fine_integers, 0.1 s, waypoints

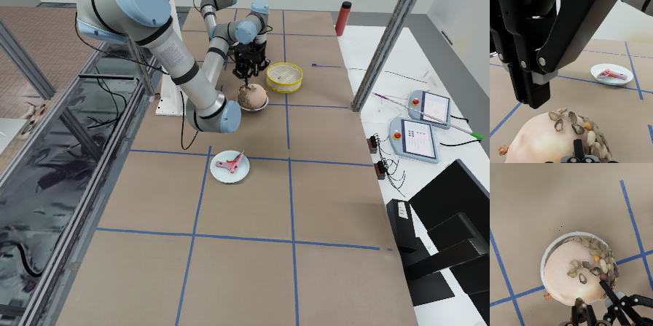R 413 -22 218, -2 4 -100, -95 31 3, 15. L 364 -14 149, 24 -82 -52, -96 -28 0, 0. Camera 422 -1139 995, -3 58 -82, 100 6 0
41263,-2200,21844,-18438,25300,728,1468,36398,-1403,14864,18555,-13883,10509,0

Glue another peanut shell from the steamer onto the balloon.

41263,-2200,18344,-18418,25336,621,19,36404,-1410,14688,18517,-13899,10500,4
